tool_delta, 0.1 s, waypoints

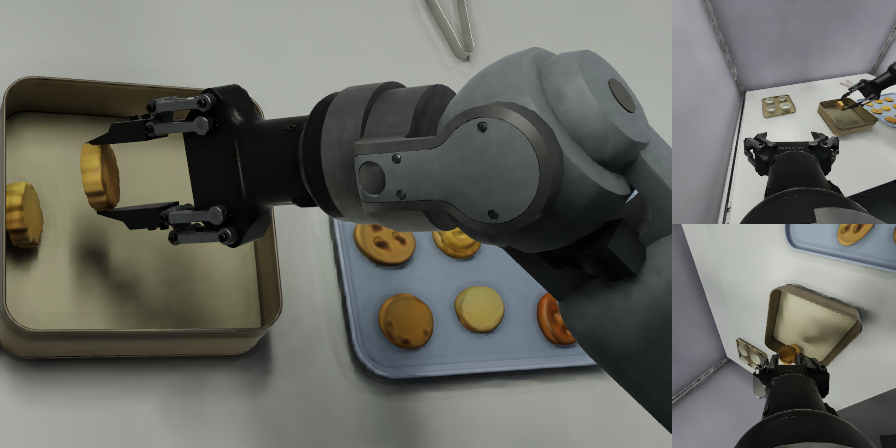R 69 613 299, -60 77 19, 32 45 -83, 41. L -185 530 121, 4 59 81, 100 3 -8, 102. Camera 702, 31 86 40, 94 -34 0

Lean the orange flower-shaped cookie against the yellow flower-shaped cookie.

R500501505500501500497
